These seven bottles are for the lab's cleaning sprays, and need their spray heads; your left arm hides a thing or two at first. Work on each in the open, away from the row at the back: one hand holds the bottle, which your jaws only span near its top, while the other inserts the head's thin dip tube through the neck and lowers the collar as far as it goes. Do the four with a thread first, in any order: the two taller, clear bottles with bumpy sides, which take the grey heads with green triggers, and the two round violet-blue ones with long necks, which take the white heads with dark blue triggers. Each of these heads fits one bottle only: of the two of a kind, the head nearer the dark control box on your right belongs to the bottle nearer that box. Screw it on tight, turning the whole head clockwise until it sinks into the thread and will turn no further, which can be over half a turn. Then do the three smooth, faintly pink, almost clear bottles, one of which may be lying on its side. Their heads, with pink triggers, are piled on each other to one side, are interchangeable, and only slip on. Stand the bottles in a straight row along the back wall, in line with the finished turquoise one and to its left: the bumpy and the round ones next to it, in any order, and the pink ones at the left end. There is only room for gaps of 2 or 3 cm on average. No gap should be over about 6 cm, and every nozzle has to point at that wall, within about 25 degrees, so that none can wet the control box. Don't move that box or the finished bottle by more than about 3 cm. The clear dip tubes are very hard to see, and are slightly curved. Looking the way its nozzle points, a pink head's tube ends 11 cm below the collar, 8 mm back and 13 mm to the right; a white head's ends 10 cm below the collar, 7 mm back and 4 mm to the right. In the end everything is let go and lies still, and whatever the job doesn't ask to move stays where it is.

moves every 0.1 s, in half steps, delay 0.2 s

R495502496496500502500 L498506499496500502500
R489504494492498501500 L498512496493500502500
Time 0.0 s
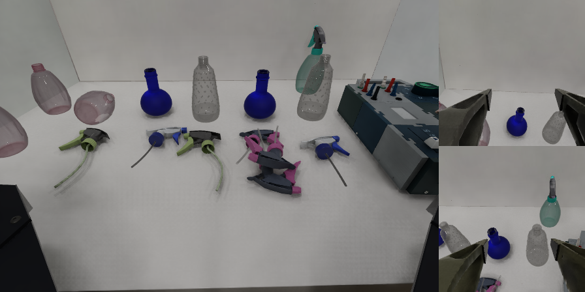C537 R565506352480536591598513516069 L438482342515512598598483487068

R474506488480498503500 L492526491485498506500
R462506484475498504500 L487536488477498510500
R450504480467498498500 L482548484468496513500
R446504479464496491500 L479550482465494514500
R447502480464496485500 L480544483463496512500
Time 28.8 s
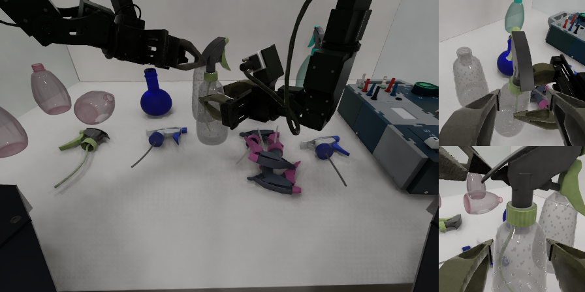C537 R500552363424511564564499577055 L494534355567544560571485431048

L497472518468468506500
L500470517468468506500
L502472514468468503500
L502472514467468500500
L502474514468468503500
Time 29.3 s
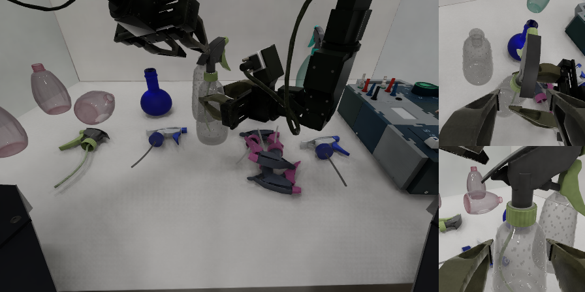C537 R500552363424511564564499577055 L495531356549567557586474457048

L502472514468468503500
L502472514469468504500
L502478514468468506500
L503480512468468506500
L506482512468468506496
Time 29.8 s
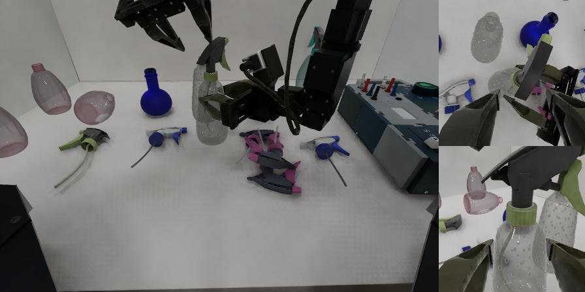C537 R500552363424511564564499577055 L495527356534581548594471482048

L508484513468468506500
L509486514470468507500
L509486514470468507500
L509486514468470509500
L509486514468468509500
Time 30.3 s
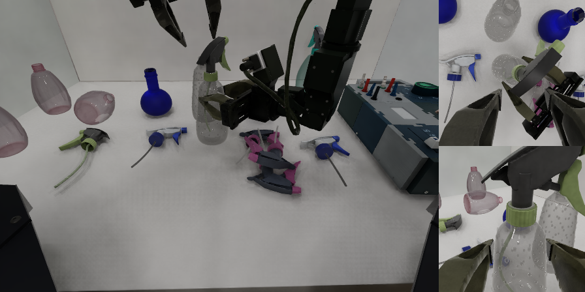C537 R500552363424511564564499577055 L498526356517594529597479513045

L511484516470468510500
L507484518470468510500
L502486517470470510500
L500484520474472508500
L497486518481478506500
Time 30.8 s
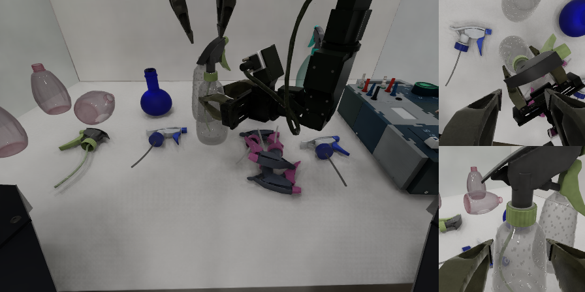C537 R500552363424511564564499577055 L501525356504599509594493534045

L497486518488484503500
L497486518496488499500
L495488516498490499500
L495488516502492497500
L492490517502494497500
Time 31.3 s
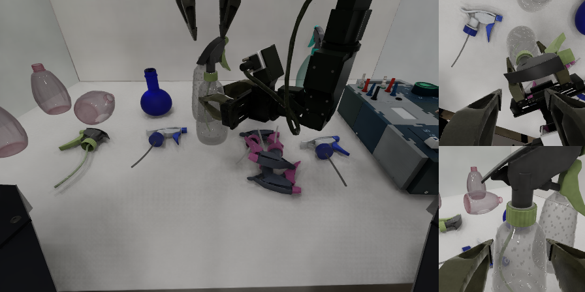C537 R500552363424511564564499577055 L502524357498600499591502542045

L492490517502494497500
L494490515
L498492509
L499494504
L500496500
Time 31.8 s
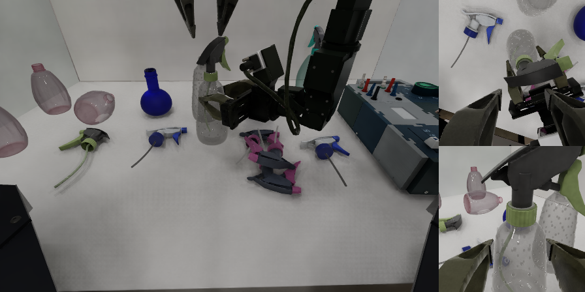C537 R500552363424511564564499577055 L501524359499600500590501544045

L499496502
L500496500
L500496500
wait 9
L501500498500538500500
L501500498500574500500
L500500500500594500500
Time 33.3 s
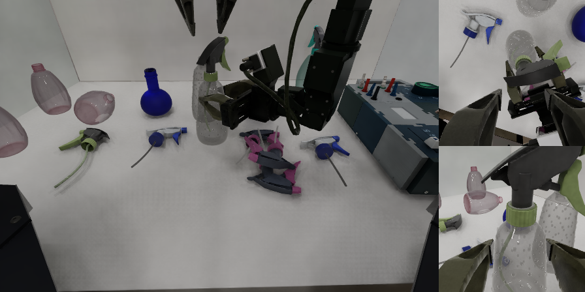C537 R500552363424511564564499577055 L500523359500600500595500531045

L501500498500596500500
L502502497500596500500
L502502497500596500500
L502508497499562502500
L501514496499526502500
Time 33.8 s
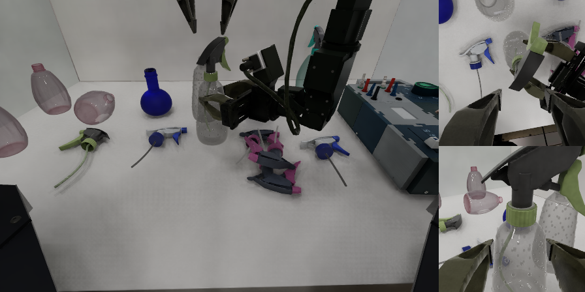C537 R500552363424511564564499577055 L500522359501600501591500459045

L502526497499506502500
L502536497
L502548497
L501560498
L501560498
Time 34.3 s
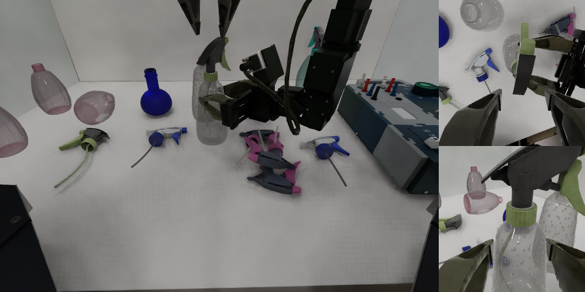C537 R500552363424511564564499577055 L500526360501600502589500454045

L501556498
L500544497
L498536496
L499526494
L499522494
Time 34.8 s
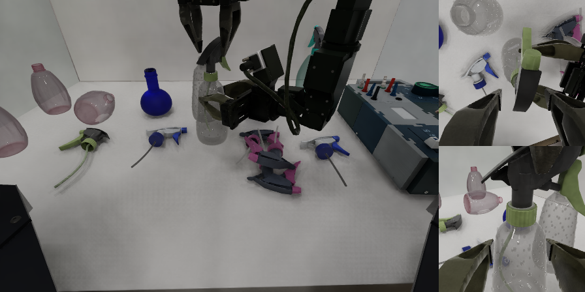C537 R500552363424511564564499577055 L500533361501600502589500453045

L499520494496502502460
L498518493496502502460
L498518493496502502469
L498516493496502502484
L496516495495500504484
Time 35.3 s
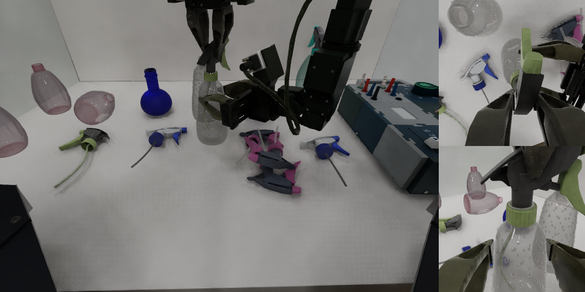C537 R500552363424511564564499577055 L500533361502600502588500453017

L498516496496500502484
L496518495
L498518493
L496518495
L498520496
L499520494498532503490
L498520496498562503490
L499520494498578503490
L499518494498582503490
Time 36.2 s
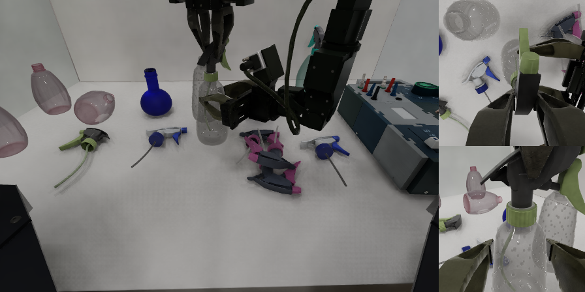C537 R500552363424511564564500577055 L500534361502600502574500432016

L499518494496582505490
L499518494496584505490
L499518494498584503490
L498518493498582503490
L500516493498554503483
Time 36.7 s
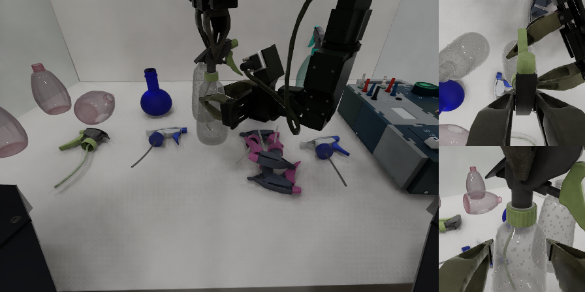C537 R500552363424511564564500577055 L500534361502600502523501403017

R497500498 L498518493498526503482
R498502499500500500514 L498510493498512503482
R498502496500500500514 L496504492498508503482
R498496496500500500511 L495500494496506505490
R502492501 L499496492
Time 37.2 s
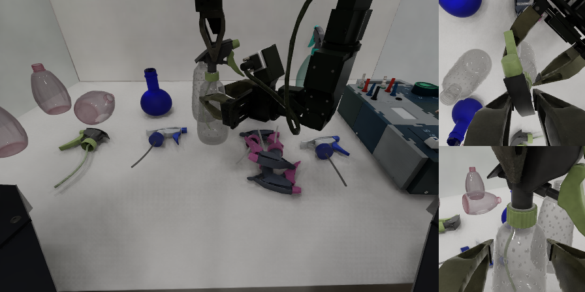C537 R499552363423510563564499577066 L500534362502600502500502400018

R505494504 L500494493
R507492508 L504488495
R508494509 L508488496
R507496508 L508492499
R508494509 L508492499501460498490
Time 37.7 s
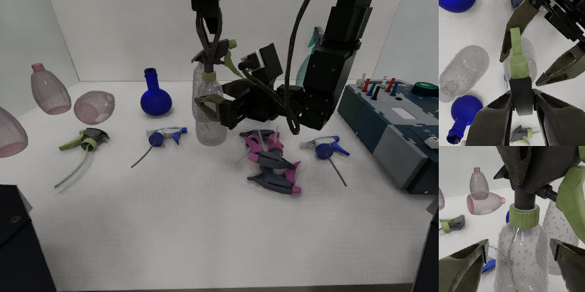C537 R499551362423511563563499578067 L498534361500600500500500400017

R507498508 L507494498501418498490
R504500505 L508494499501396498490
R505506504 L507494500501392498490
R503506502 L510492500502392497490
R504506501 L512490501502390497490
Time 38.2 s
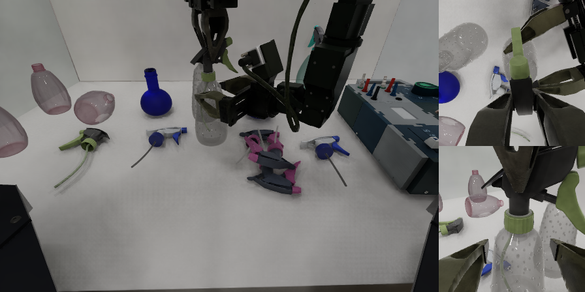C537 R499550363423510564564499577067 L498534360499600499557500418017

R502504501 L509490502502390497490
R502504501 L510490503504390498490
R501504498 L508490503504390498490
L508490503503390500490
L506490505503390500490
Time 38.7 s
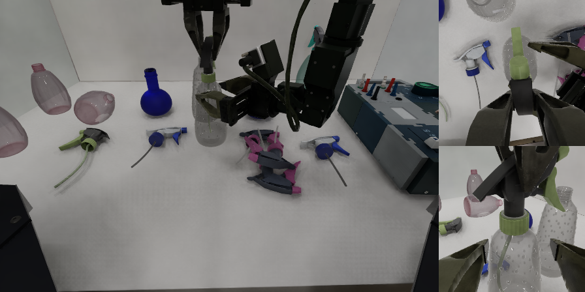C537 R499550363424510564564499577067 L499534359499600499600501494017

L506490505503392500490
R501504498 L506492505504390498490
L506490505504390498490
L504492505501432498490
L502492504501474498490
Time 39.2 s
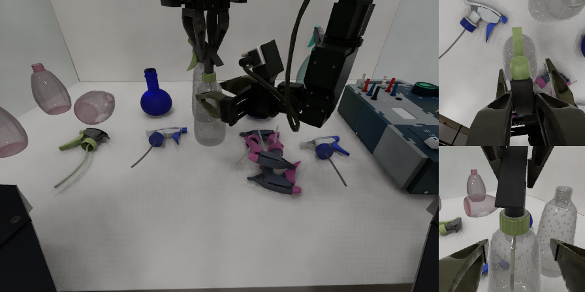C537 R499550363424510564564499577067 L501534360499600500563501578017

L499492504501494498490
L501492506
R500500500500500500460 L499492504
R498500499500498500460 L501492506
R502500501500500500460 L500492503
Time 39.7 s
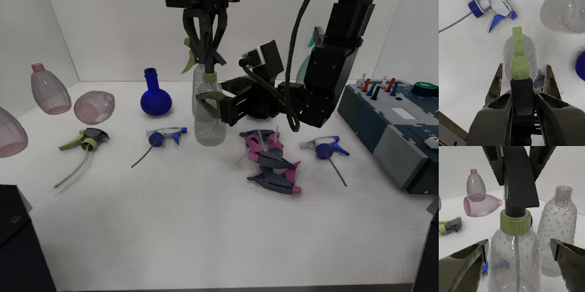C537 R499550363423510563563499577055 L501534360500600500558500581017

R505502504500502500460 L499492502
R503500502500502500460 L499492504
R502502501500500500460 L500494503
L498494503500544500490
L498494503500588500490
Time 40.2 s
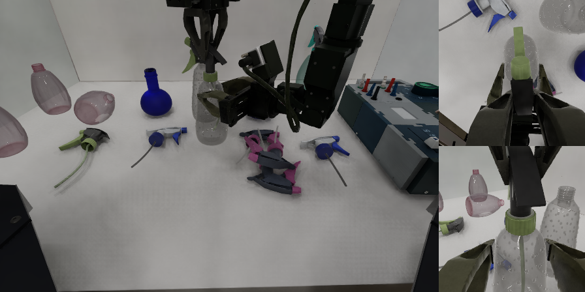C537 R499550363423510563563499577053 L501533360500600500558500582017

L499496502500572500490
L501500498502534501482
L501498498502512501527
R502504501 L500500500502508501527
L501498498502506501521
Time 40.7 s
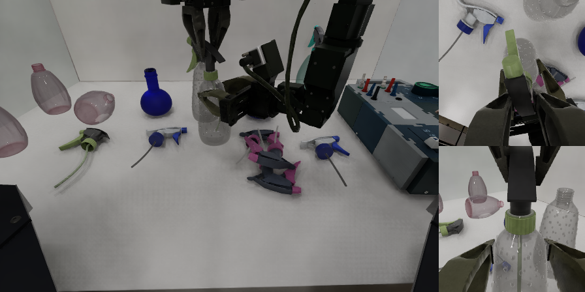C537 R499550363423510564564499577052 L501533360500600500582500557023

R496496499
R497498500 L504500498
L507500498
L505500496
L505486496
